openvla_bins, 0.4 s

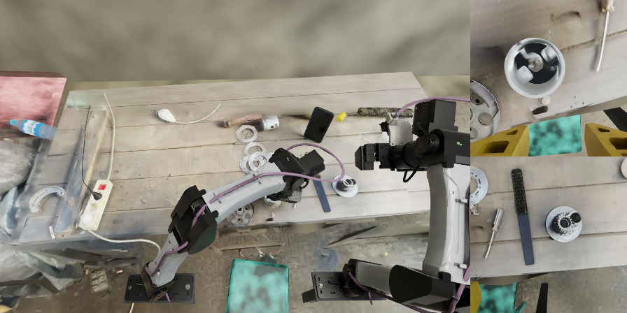R 384 8 682, 1 9 100, 100 -1 -1, 94. L 146 121 822, 7 34 94, 98 14 -13, 35. Camera 898, -1 -53 -85

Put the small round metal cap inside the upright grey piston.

128 128 128 128 128 128 255 126 165 138 131 125 123 96
